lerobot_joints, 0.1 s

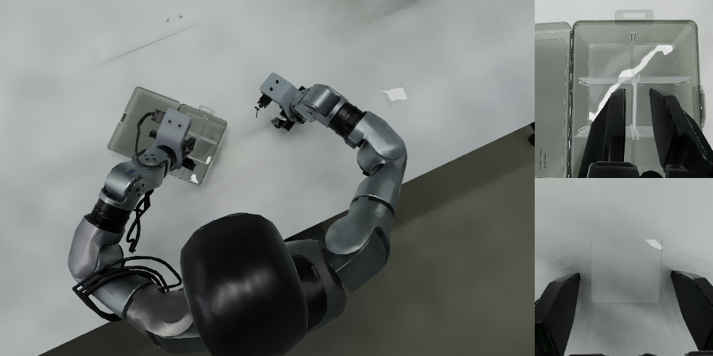R joints -59 -51 42 13 62 67 6, 318 -178 13, 30 16 -94, 47 -88 0, 64. L joints -71 52 -51 -4 -80 61 10, 327 49 79, 40 -43 -81, -74 -67 0, 17. Camera 94 -35 846, 11 -5 -99, -39 -92 0
{"right_j1.pos": -59.4, "right_j2.pos": -51.0, "right_j3.pos": 41.6, "right_j4.pos": 12.5, "right_j5.pos": 62.1, "right_j6.pos": 66.9, "right_j7.pos": 5.9, "right_grip.pos": 78, "left_j1.pos": -71.4, "left_j2.pos": 51.9, "left_j3.pos": -51.0, "left_j4.pos": -4.3, "left_j5.pos": -80.4, "left_j6.pos": 61.1, "left_j7.pos": 9.6, "left_grip.pos": 21}

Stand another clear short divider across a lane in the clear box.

{"right_j1.pos": -59.4, "right_j2.pos": -51.0, "right_j3.pos": 41.6, "right_j4.pos": 12.5, "right_j5.pos": 62.1, "right_j6.pos": 66.9, "right_j7.pos": 5.9, "right_grip.pos": 79, "left_j1.pos": -72.2, "left_j2.pos": 52.1, "left_j3.pos": -50.3, "left_j4.pos": -4.6, "left_j5.pos": -81.6, "left_j6.pos": 61.9, "left_j7.pos": 10.2, "left_grip.pos": 21}
